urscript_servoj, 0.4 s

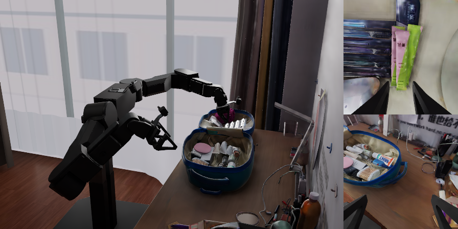R joints -11 69 -25 -122 -88 -1 73, 472 -352 269, 74 40 -54, 48 -88 1, 99. L joints 91 -56 -90 98 95 45 -68, 620 319 120, 32 -4 -95, 5 -100 6, 34. Torso joints 160. Base. Camera 777 -1548 827, -23 91 -34, 97 24 0
servoj([-0.1896, 1.1970, -0.4281, -2.1369, -1.5434, -0.0111, 1.2828]) # right
rq_move(2) # right
servoj([1.5806, -0.9690, -1.5747, 1.7077, 1.6644, 0.7897, -1.1933]) # left
rq_move(168) # left
set_torso([0.160])
set_base([0.000, 0.000, 0.0000])

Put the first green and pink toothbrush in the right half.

rq_move(3) # right
servoj([1.5564, -0.9603, -1.5747, 1.6906, 1.6644, 0.7800, -1.1711]) # left
rq_move(166) # left
set_base([0.000, 0.000, 0.0004])
